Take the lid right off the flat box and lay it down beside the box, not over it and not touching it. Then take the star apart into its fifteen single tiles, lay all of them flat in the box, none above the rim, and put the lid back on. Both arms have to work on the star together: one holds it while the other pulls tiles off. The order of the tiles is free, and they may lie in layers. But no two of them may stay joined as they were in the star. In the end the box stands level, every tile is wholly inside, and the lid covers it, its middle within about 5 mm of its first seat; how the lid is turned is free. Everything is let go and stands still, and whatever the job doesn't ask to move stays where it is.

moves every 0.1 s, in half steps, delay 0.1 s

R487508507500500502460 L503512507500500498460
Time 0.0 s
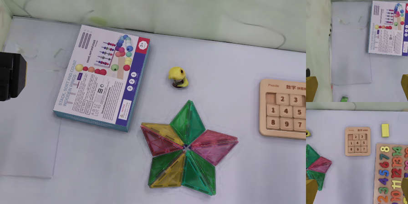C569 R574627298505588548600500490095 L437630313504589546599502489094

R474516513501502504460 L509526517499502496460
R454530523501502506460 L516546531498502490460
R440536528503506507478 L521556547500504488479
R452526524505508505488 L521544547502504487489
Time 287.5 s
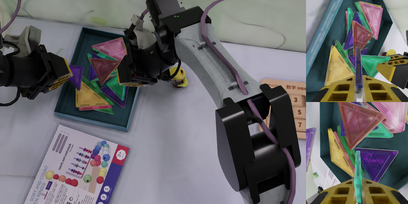C569 R484691335434574489573567515005 L457682335564571529564429531004

R502508491491500506496
R502508489489500506496
R502506487489500504496
R500504488489500504496
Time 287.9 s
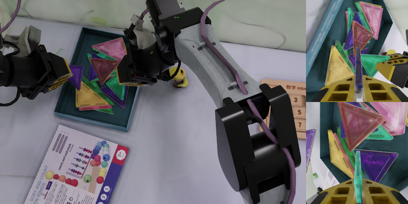C569 R484691335433574489572568515005 L457682335564571529564429531004

R500506488491500504496
R502508491492500502496
R503506493494500501496
R503506495
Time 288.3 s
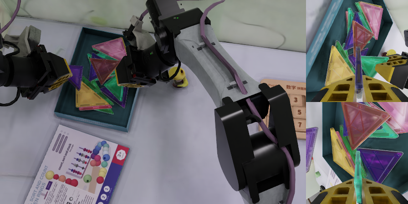C569 R483691334432572487570570514005 L457682335564571529564429531004

R504502497
hold
hold
hold
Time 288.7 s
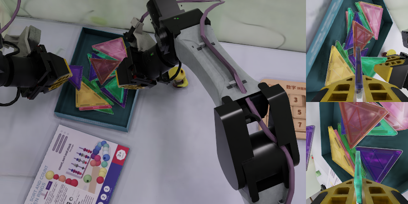C569 R484692334431571486570570513005 L457682335564571529564429531004

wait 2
R504500497
R505504495
R504500497502500500514
R502494502504500499512
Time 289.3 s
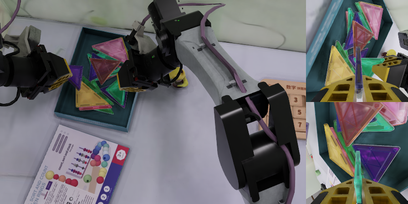C569 R484693333431571485570571511007 L457682335564571529564429531004

R502494502506500497509
R501492504506500497500
R501490504506500499500
R499488506508500498500
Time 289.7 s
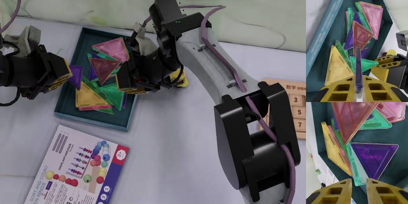C569 R485694332431571484570571510016 L457682335564571529564429531004

R506484509508500498500
R512480508506500499500
R520470508
R527460511506500501500
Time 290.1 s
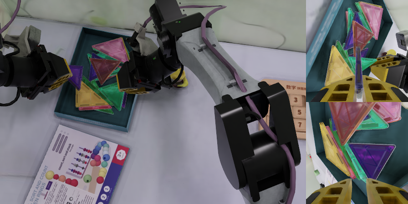C569 R485694332432571484571570510016 L457682335564571529564429531004

R531444512506498501500
R529426515509498502500
R521426502512502500517
R513436483513508495517
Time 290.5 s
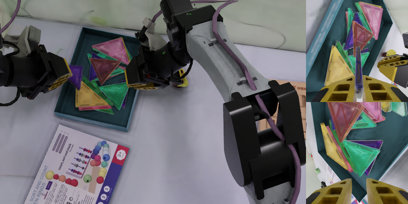C569 R491689334432572486571570509024 L457682335564571529564429531004

R501454451516516489510
R490472437519526484500
R474484432525530481500 L512502498498504502497
R467486443531534482500 L526502495500506502497
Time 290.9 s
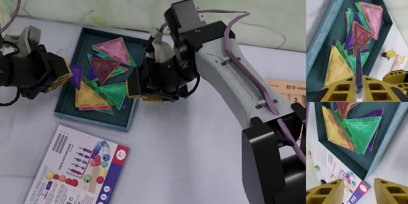C569 R493686322437577491577564506033 L457682335564571529564429531004

R473486479530532488500 L527502495500506500497
R477486484530536488500 L549500490500510502497
R478490480530540486500 L566498485498512502497
R484492479526536487500 L564498481498512502497
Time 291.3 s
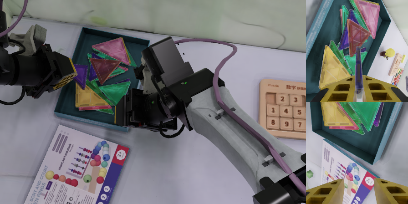C569 R489686310444583506583556502033 L461682335565570528564429529004

R476486470526536489500 L561502480498510502497
R478484472530540488500 L557504481500508502497
R485488476526536489500 L548504483501508504497
R482488469526538489500 L538510484503508504497
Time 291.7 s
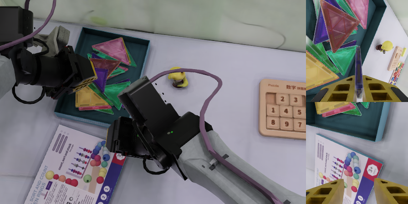C569 R486687299454586520588548497033 L471683333568570522565429526004

R484488469528542488500 L524516489503506504497
R491492475526540489500 L513520491
R489492465526540489500 L510524490
R492492471526542489500 L510528490
